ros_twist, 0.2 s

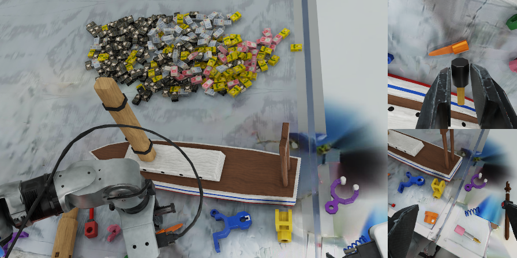R 164 -277 210, 74 33 -58, 38 -93 -4, 82. L 230 53 63, 1 3 -100, -30 95 3, 16. Camera 0 -198 717, 53 25 -81, 14 -97 -21

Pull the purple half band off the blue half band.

right_twist: {linear: {x: 0.000, y: 0.000, z: 0.000}, angular: {x: 0.00, y: 0.00, z: 0.00}}
right_gripper: {position: 0.082}
left_twist: {linear: {x: -0.012, y: 0.126, z: -0.022}, angular: {x: 0.04, y: 0.02, z: -0.66}}
left_gripper: {position: 0.000}
